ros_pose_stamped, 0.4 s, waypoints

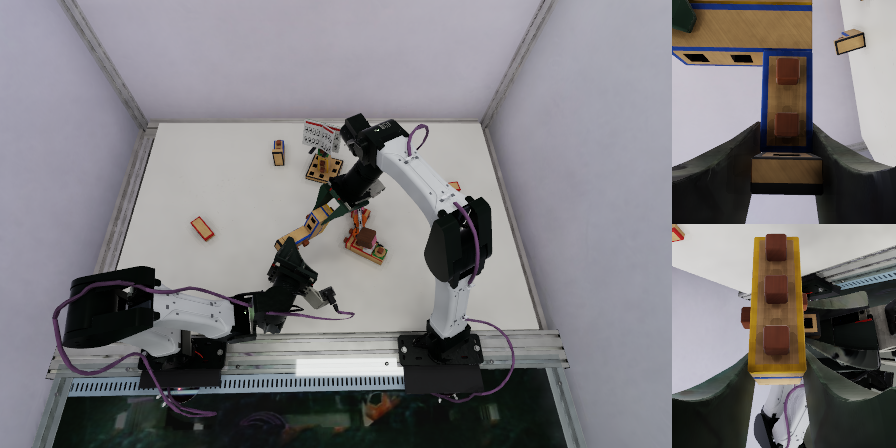R 267 -26 208, -19 51 -84, -78 -59 -18, 31. L 214 51 162, 93 -35 -12, 0 32 -95, 31. Camera -154 -36 928, 48 -3 -88, -2 -100 2
right_pose: {position: {x: 0.2675, y: -0.0263, z: 0.2083}, orientation: {x: -0.869, y: 0.403, z: 0.205, w: 0.200}}
right_gripper: {position: 0.0312}
left_pose: {position: {x: 0.2140, y: 0.0510, z: 0.1624}, orientation: {x: -0.328, y: 0.674, z: -0.482, w: 0.454}}
left_gripper: {position: 0.0313}

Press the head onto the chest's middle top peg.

right_pose: {position: {x: 0.2676, y: -0.0264, z: 0.2092}, orientation: {x: -0.868, y: 0.407, z: 0.204, w: 0.199}}
right_gripper: {position: 0.0000}
left_pose: {position: {x: 0.2116, y: 0.0504, z: 0.1635}, orientation: {x: -0.330, y: 0.671, z: -0.485, w: 0.452}}
left_gripper: {position: 0.0540}
